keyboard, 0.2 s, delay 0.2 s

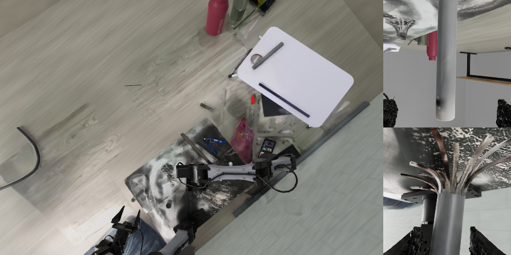R 23 959 -257, -3 69 -73, 100 3 -1, 40. L -295 923 -336, 22 45 87, -97 1 24, 78. Camera 1330, 0 100 7, 100 0 0

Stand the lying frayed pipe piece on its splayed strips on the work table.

R> d1 x3
